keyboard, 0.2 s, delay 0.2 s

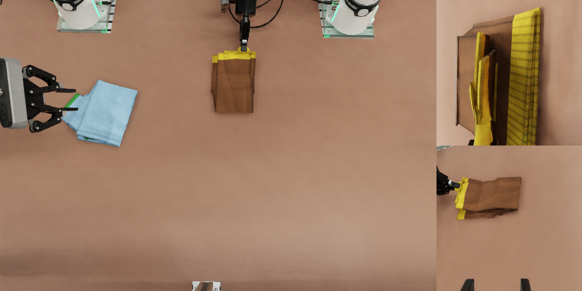R -335 652 327, 59 73 34, 9 36 -93, 39. L 94 989 706, -4 46 -89, 0 89 46, 12. Camera 1040, 0 95 32, 100 0 0

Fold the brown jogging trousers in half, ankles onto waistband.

R> x1 L> x12
